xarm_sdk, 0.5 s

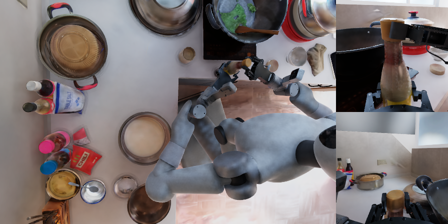R 321 -24 230, 63 74 23, 76 -65 2, 31. L 322 -16 126, 49 -87 -2, -87 -49 0, 52. Camera 331 461 898, -12 -17 -98, -31 -93 20
right.set_servo_cartesian([321.4, -23.7, 230.2, 5.3, -76.6, -136.0])
right.set_gripper_position(380)
left.set_servo_cartesian([322.1, -16.4, 126.1, 178.7, -88.9, -59.5])
left.set_gripper_position(624)

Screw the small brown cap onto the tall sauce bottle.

right.set_servo_cartesian([319.8, -23.3, 229.8, 0.7, -76.1, -146.3])
right.set_gripper_position(0)
left.set_servo_cartesian([321.9, -15.0, 114.8, 175.6, -87.7, -37.3])
left.set_gripper_position(124)
